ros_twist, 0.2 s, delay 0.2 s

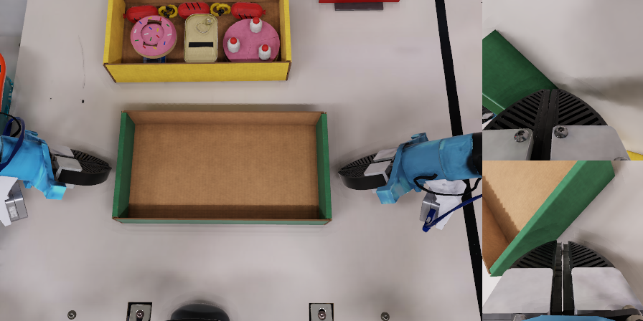R 283 -195 180, 4 69 -73, 66 -56 -50, 0. L 289 200 181, 5 -69 -73, 66 57 -49, 0. Camera 122 -29 834, 27 1 -96, 0 -100 -1

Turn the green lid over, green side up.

right_twist: {linear: {x: 0.004, y: 0.002, z: 0.003}, angular: {x: 0.00, y: 0.00, z: 0.00}}
right_gripper: {position: 0.000}
left_twist: {linear: {x: 0.000, y: 0.000, z: 0.000}, angular: {x: 0.00, y: 0.00, z: 0.00}}
left_gripper: {position: 0.000}
